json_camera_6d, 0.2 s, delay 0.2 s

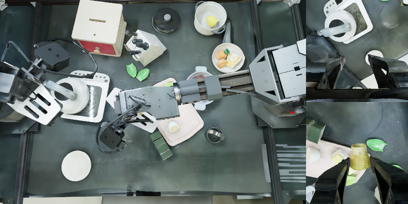R -48 30 616, 0 15 99, -81 -59 9, 31. L -252 11 471, -2 21 98, 79 60 -11, 42. Camera 708, 1 -20 -98
{"right": {"position": [-0.048, 0.030, 0.616], "rotation": [-0.593, 0.797, -0.116, -0.805, -0.586, 0.089], "gripper": 0.031}, "left": {"position": [-0.252, 0.011, 0.471], "rotation": [0.613, -0.770, 0.176, 0.790, 0.603, -0.110], "gripper": 0.042}}

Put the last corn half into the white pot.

{"right": {"position": [-0.001, -0.030, 0.613], "rotation": [-0.583, 0.808, -0.082, -0.812, -0.577, 0.088], "gripper": 0.020}, "left": {"position": [-0.252, 0.011, 0.471], "rotation": [0.613, -0.770, 0.176, 0.790, 0.603, -0.110], "gripper": 0.043}}
